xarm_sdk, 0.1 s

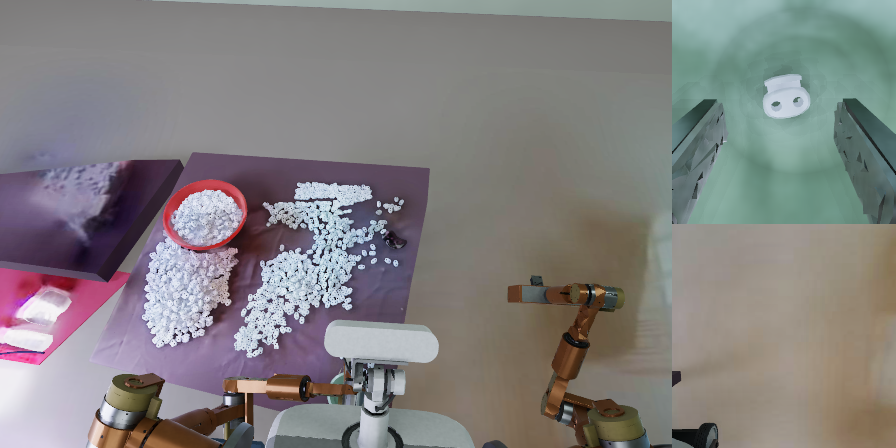R 427 -465 163, 29 -1 -96, -1 -100 0, 84. L 158 20 51, 0 1 -100, -100 -5 0, 36. Camera 6 54 1358, 46 3 -89, 6 -100 0
right.set_servo_cartesian([427.2, -465.3, 162.9, 179.8, -16.7, -0.6])
right.set_gripper_position(847)
left.set_servo_cartesian([158.4, 20.2, 51.0, 179.9, 0.4, -86.8])
left.set_gripper_position(366)

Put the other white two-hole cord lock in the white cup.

right.set_servo_cartesian([427.2, -465.3, 162.8, 179.8, -16.7, -0.7])
left.set_servo_cartesian([158.6, 18.4, 65.7, 179.6, 0.3, -86.5])
left.set_gripper_position(361)
